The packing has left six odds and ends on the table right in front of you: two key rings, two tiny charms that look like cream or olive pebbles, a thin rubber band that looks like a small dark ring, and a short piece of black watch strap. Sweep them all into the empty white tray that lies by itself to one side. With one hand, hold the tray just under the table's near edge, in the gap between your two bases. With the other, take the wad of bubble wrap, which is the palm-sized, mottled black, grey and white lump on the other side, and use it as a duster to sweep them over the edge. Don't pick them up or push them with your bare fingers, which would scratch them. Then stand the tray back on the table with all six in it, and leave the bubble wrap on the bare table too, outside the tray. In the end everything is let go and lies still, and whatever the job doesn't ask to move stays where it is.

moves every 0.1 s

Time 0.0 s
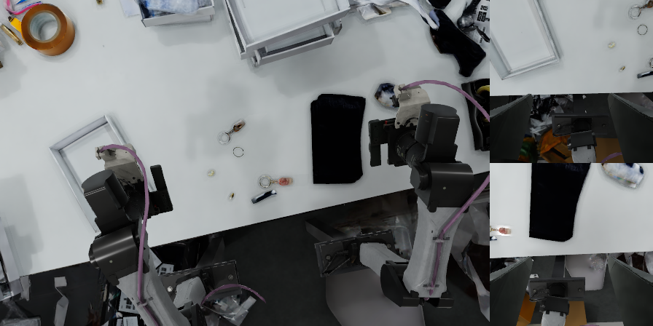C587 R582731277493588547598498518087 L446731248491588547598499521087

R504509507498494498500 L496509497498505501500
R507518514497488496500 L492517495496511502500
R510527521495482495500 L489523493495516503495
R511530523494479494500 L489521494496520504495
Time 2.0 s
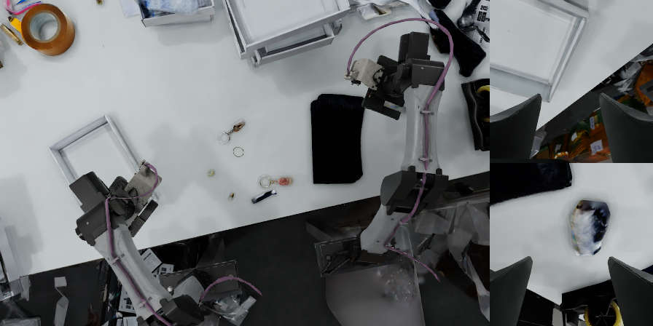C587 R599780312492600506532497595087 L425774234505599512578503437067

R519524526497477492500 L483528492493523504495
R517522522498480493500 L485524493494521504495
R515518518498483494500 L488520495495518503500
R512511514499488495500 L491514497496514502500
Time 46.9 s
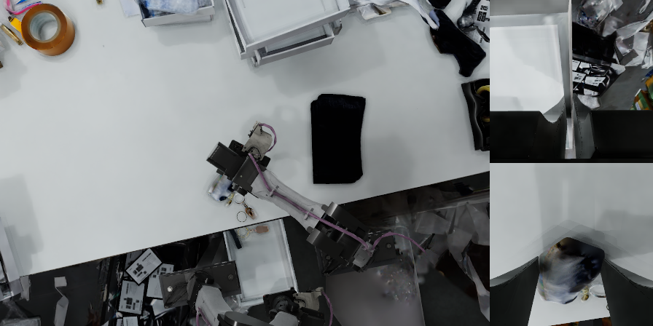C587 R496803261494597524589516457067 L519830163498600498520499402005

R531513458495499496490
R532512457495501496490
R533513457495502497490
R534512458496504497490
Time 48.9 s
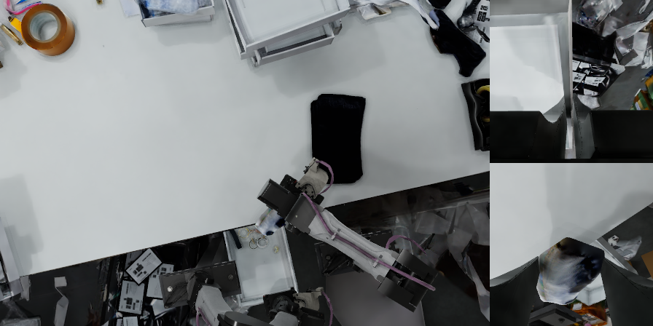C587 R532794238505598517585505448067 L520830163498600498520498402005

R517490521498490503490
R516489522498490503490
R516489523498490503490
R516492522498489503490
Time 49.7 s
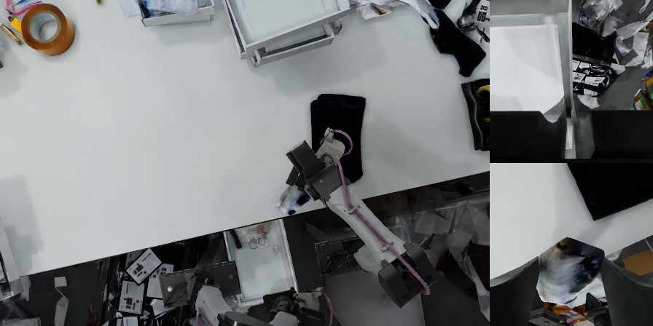C587 R544792253504599514591502458067 L520830163498600498520498402005

R504500508498494502490
R502500507499495503490
R501501505499496503490
R501500505499497503490
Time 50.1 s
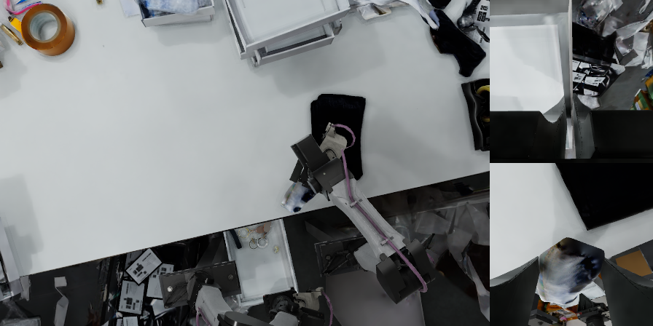C587 R547793255505599512592500461067 L520830163498600498520498402005

R500501507499497503490
R499501508500498504490
R497500505501498504490
R495499503501499504490
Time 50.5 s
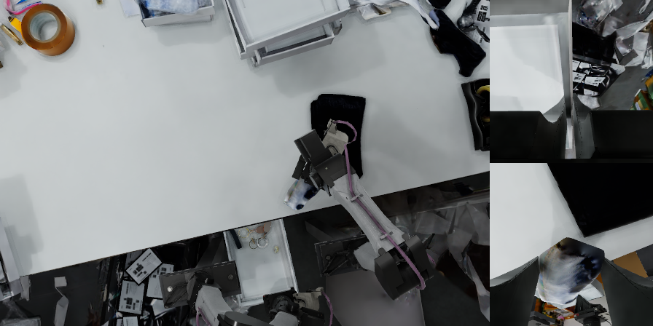C587 R548794257505599511593500462067 L520830163498600498520498402005

R495500501501499504490
R495502501501499504490
R500500500500500500490
R500500500500500500490
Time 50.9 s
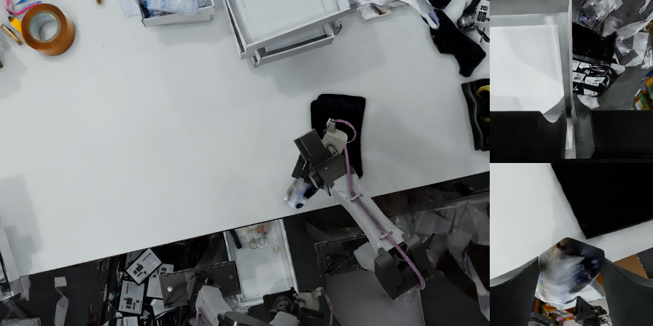C587 R548794258504599512593500463067 L520830163498600498520498402005

hold
R499498502
R499498502
R499498502
R499498501
R499498501
R499498501
R499498501
R500498500
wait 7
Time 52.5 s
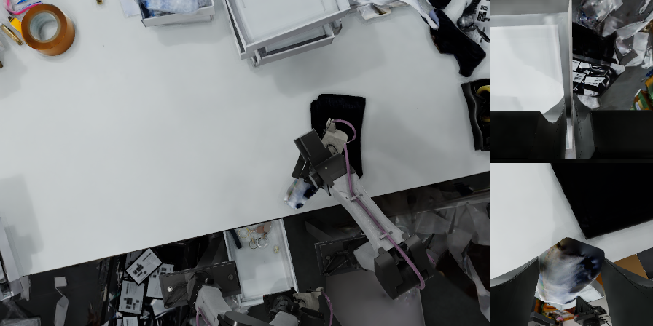C587 R548794258504599512593501463067 L520830163498600498520498402005

hold
hold
hold
R511501505499497500490 L510500492
R522502510499494500490 L520501484
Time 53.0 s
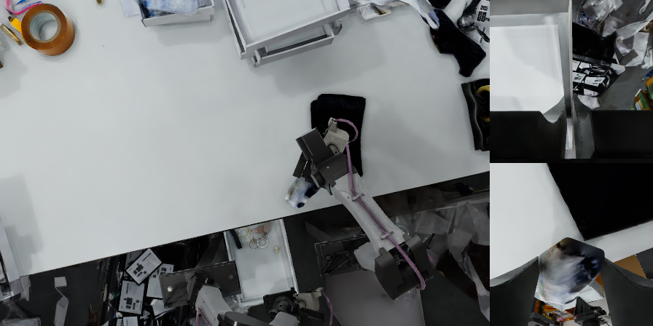C587 R550794259505599512593500463067 L521830162499600498519498402005

R529502513499491499490 L532501477
R529503512499488500490 L534503476
R529503513499486501490 L527496480
R529504513498485501490 L523490483
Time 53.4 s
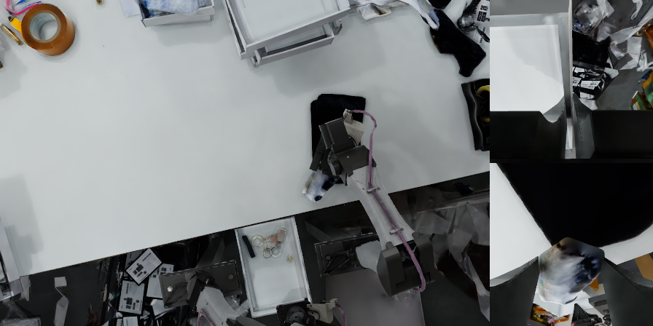C587 R561793264505599512595499468067 L530828156499600498518498402005

R529504513498484501490 L516478488
R528505515498484501490 L511471492
R528506517498484501490 L506465496
R528507519497483501490 L512458495498499496496
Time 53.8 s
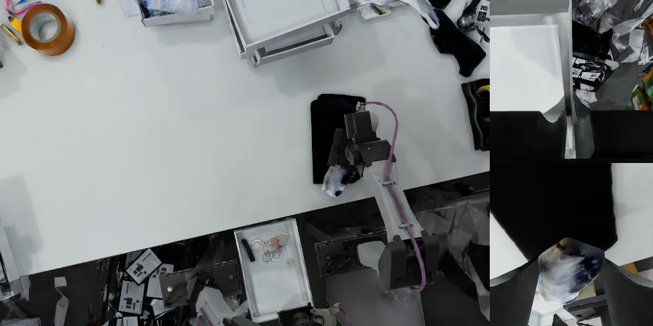C587 R573794268505599512597498478067 L530820155494600500519501402005

R529507519497483502490 L516455493497500494496
R530507520498483502490 L515456494497500495496
R532507520498483502490 L512457495498500496496
R532508521498483502490 L511457495498500496496
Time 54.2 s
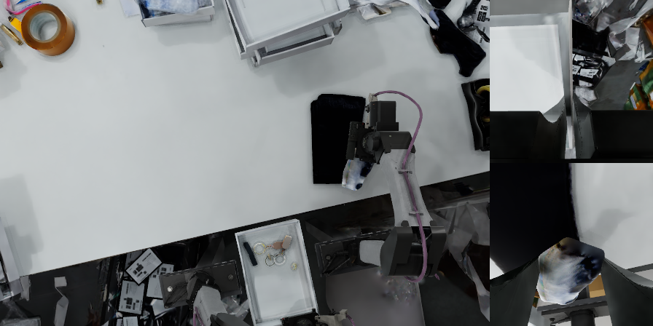C587 R585794274504599511599497489067 L531806154495600499519500402005

R533508522498482502490 L511456496498500496496
R533509522497482502490 L512456497498500496496
R521508516498485502490 L512469497498500496496
R520509514497486503490 L509478511498500496496
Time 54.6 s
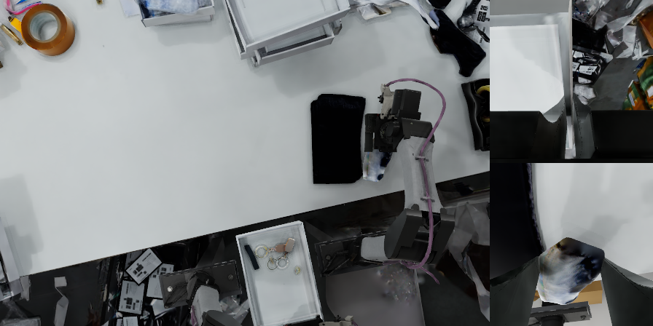C587 R597794280504599511600496501067 L532795154497600499519499402005

R523510514497486503490 L503484526498500497496
R521510514497488503490 L501486527
R517516511497489503490 L497492532
R512520510497489503490 L491500537499503501496
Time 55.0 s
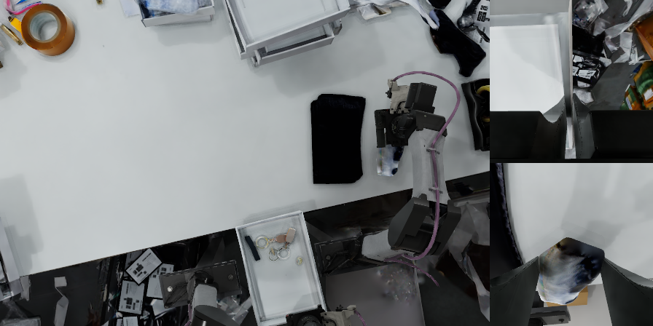C587 R605796284504599511599495509067 L533791163501600498522497402005

R507519507497492504490 L490503531500503502496
R502520505498494504490 L491503532499503502496
R498520507500496504490 L491502534499504501496
R496518505499497504490 L492502527499504501496
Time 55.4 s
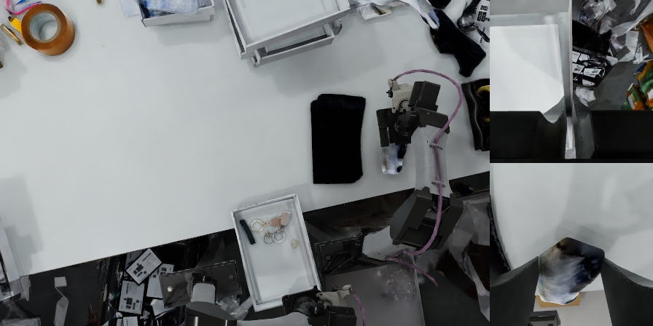C587 R608798286503599511599495514067 L530792174499600498523498403005

R494522500497497504490 L492502528499504500496
R494525499497498504490 L492502532499505500496
R494523498497498504490 L490502540499504501496
R492521493495498505490 L490502541499504501496
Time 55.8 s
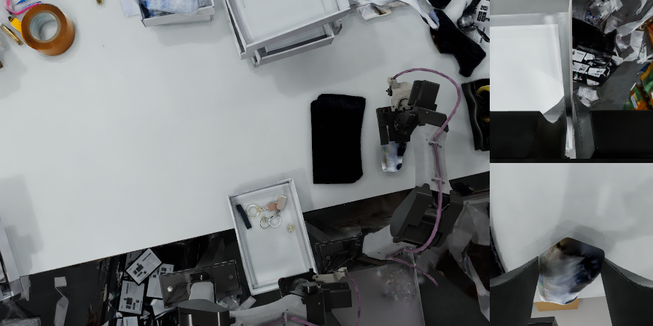C587 R608800287504599512599495514067 L528792185499600498524498403005

R492519493495498505490 L490503540499505500496
R492518493496499505490 L490503540499505500496
R492518493496499504490 L490503541499506500496
R492518493495499504490 L491503541499506500496
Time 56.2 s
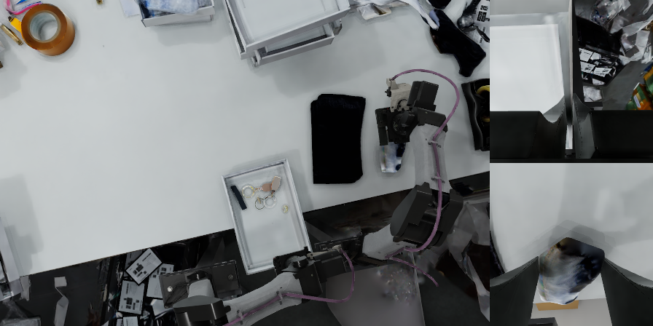C587 R608802286503599511599496515067 L524793199499600497524498403005

R493514494496499504490 L491503541499506500496
R495508497498499503490 L492504542499506500496
R497503499 L494504544499506500496
L497504546499505500496
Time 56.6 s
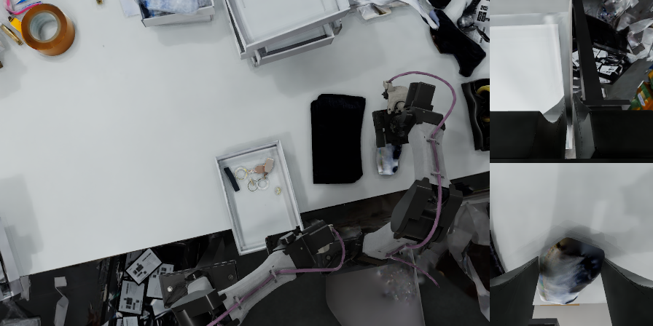C587 R606805285499600508599499515067 L519794212498600496524497403005

L503502535499505499496
L503501536500505498496
L502501538500505498496
L502501537500504498496
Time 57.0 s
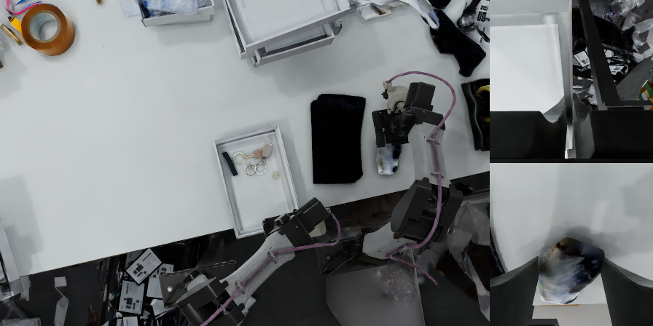C587 R606805285499600508599500516067 L518794222498600496523496403005

L502506533500504499496
L503509527500504499496
L504510525500504499496
L504509523500503498496
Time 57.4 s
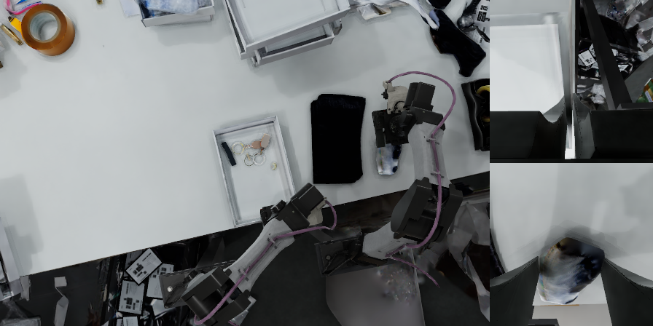C587 R606805285499600508599500516067 L516797228497600494521495402005

L506505519501503498496
L507506514501502498496
L508508511
L507510510
